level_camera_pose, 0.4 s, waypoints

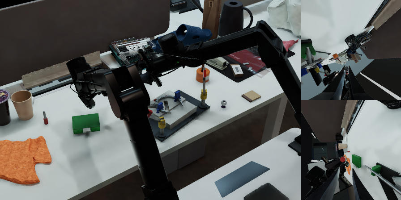R -72 764 1167, -90 42 10, 43 90 6, 30. L -143 781 1154, 36 46 81, -62 -54 58, 8. Camera 918, 0 60 80, 100 0 0
R482691542410542510543590506030 L464695539536546581438446558008

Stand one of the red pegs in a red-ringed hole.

R481689542409539511540591506030 L464695539536546581438447557000
